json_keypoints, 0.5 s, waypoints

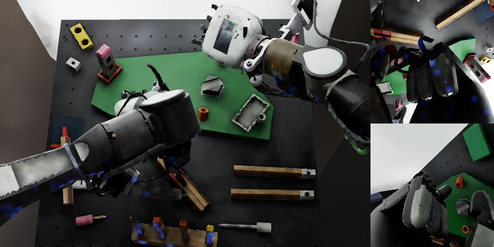R 600 -114 78, 0 16 -99, -59 -80 -13, 35, tips 40 101 67, 43 40 73, 23 74 2, 36 73 -13, 47 71 -29. L 408 19 70, -23 -43 -87, 70 55 -45, 16, tips 35 -92 74, 32 -48 77, 25 -73 17, 41 -70 5, 56 -67 -8. Camera 153 -24 854, 38 1 -93, -4 -100 -3
{"right": {"points": [599.9, -132.4, 196.5, 616.3, -91.4, 81.6, 583.9, -135.6, 74.4], "thumb": [40.0, 101.1, 67.0], "index": [42.6, 40.5, 72.9], "middle": [22.7, 74.1, 1.8], "ring": [35.9, 73.0, -13.0], "little": [47.3, 70.8, -28.9]}, "left": {"points": [435.3, 70.6, 174.4, 420.3, 28.6, 61.6, 395.2, 9.2, 77.7], "thumb": [35.0, -91.6, 74.4], "index": [32.2, -47.8, 76.8], "middle": [25.5, -73.1, 16.8], "ring": [40.8, -69.8, 4.8], "little": [56.4, -66.7, -7.6]}}

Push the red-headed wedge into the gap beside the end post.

{"right": {"points": [607.6, -147.9, 161.1, 650.0, -121.3, 47.6, 639.0, -182.9, 46.4], "thumb": [40.0, 101.3, 67.1], "index": [42.6, 40.7, 72.9]}, "left": {"points": [435.2, 70.5, 174.3, 414.7, 24.3, 65.1, 400.6, 13.4, 74.2], "index": [32.2, -47.7, 76.8]}}
